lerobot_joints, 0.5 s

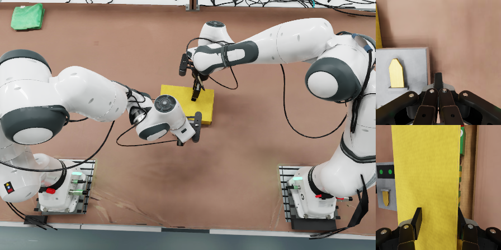R joints 26 36 22 -103 13 131 -48, 381 -26 79, -36 20 -91, 92 -9 -38, 50. L joints -59 24 -9 -135 -6 168 34, 190 11 33, -2 -18 -98, -99 11 0, 0. Camera -142 -15 1094, 35 1 -94, 2 -100 -1
{"right_j1.pos": 25.6, "right_j2.pos": 36.4, "right_j3.pos": 21.9, "right_j4.pos": -103.1, "right_j5.pos": 12.9, "right_j6.pos": 130.5, "right_j7.pos": -47.5, "right_grip.pos": 57, "left_j1.pos": -59.0, "left_j2.pos": 24.3, "left_j3.pos": -8.9, "left_j4.pos": -135.1, "left_j5.pos": -5.6, "left_j6.pos": 168.1, "left_j7.pos": 33.8, "left_grip.pos": 0}

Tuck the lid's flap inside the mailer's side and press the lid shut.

{"right_j1.pos": 27.4, "right_j2.pos": 37.0, "right_j3.pos": 20.3, "right_j4.pos": -104.6, "right_j5.pos": 10.8, "right_j6.pos": 136.0, "right_j7.pos": -46.9, "right_grip.pos": 57, "left_j1.pos": -59.0, "left_j2.pos": 24.4, "left_j3.pos": -8.8, "left_j4.pos": -135.1, "left_j5.pos": -5.6, "left_j6.pos": 168.2, "left_j7.pos": 33.8, "left_grip.pos": 0}
